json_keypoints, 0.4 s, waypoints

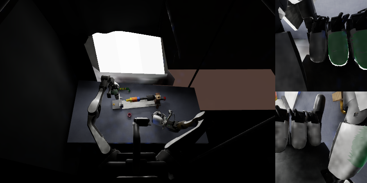R 382 -181 39, 56 -9 -82, -17 -99 -1, 40, tips 29 107 71, 32 41 76, 19 75 5, 35 73 -7, 50 72 -24. L 492 189 141, -48 -68 -54, 66 12 -74, 18, tips 39 -99 65, 37 -55 68, 19 -76 8, 34 -74 -5, 46 -74 -24. Camera -182 24 1294, 54 -1 -84, 0 -100 1
{"right": {"points": [314.0, -170.3, 137.6, 386.7, -151.7, 39.2, 376.4, -211.0, 38.8], "thumb": [28.8, 106.5, 71.0], "index": [31.5, 40.5, 75.8], "middle": [19.2, 75.3, 4.9], "ring": [35.2, 73.0, -7.3], "little": [49.7, 72.1, -24.1]}, "left": {"points": [550.0, 271.1, 206.3, 504.3, 191.3, 127.0, 479.3, 186.8, 154.9], "thumb": [38.5, -99.4, 65.2], "index": [37.5, -55.4, 67.6], "middle": [19.1, -75.9, 8.0], "ring": [34.1, -73.5, -5.4], "little": [45.9, -73.8, -24.0]}}

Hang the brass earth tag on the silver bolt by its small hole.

{"right": {"points": [313.4, -170.1, 118.3, 385.7, -152.5, 19.9, 376.0, -209.2, 19.4], "thumb": [28.8, 106.9, 71.1], "index": [31.5, 40.2, 75.9], "ring": [35.3, 73.0, -7.2]}, "left": {"points": [550.1, 269.4, 205.4, 498.6, 187.4, 133.8, 485.4, 185.2, 148.6], "thumb": [38.6, -99.8, 65.2], "index": [37.5, -55.3, 67.6], "little": [45.8, -73.7, -24.1]}}
